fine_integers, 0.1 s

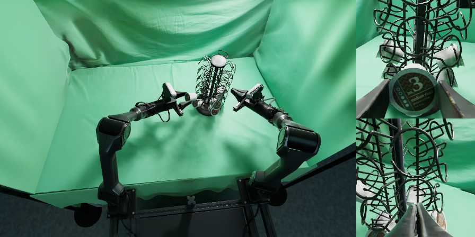R 392 -243 206, 77 62 -15, 62 -78 -1, 0. L 416 -31 141, 36 -92 -17, -93 -37 3, 49. Camera -163 46 991, 48 -3 -87, -8 -100 -1
39186,-24301,20635,-19860,-6824,-16981,0,41636,-3054,14126,16349,-10800,13474,4860

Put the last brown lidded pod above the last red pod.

39189,-24296,20631,-19863,-6821,-16981,0,41781,-4201,13741,16270,-10963,13442,4362
